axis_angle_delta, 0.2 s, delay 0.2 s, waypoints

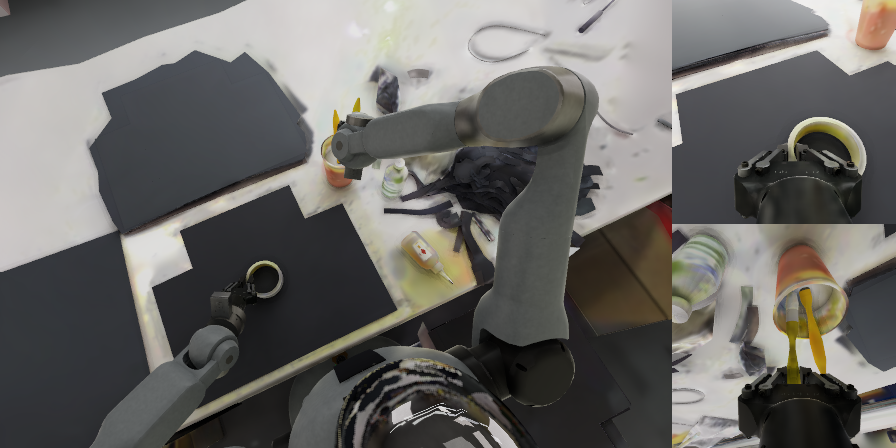R 640 -273 203, 62 -30 -72, 51 86 8, 18. L 420 152 27, 62 -33 -71, -47 -88 0, 12. Camera 99 31 1056, 33 -15 -93, -42 -91 0

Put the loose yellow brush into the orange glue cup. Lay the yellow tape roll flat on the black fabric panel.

right position: -1.2 0.5 -2.6; rotation: 0.25 0.92 0.28 1.6; gripper: 0.0
left position: 0.1 0.1 -0.5; rotation: 0.22 -0.51 0.83 0.6; gripper: 0.0
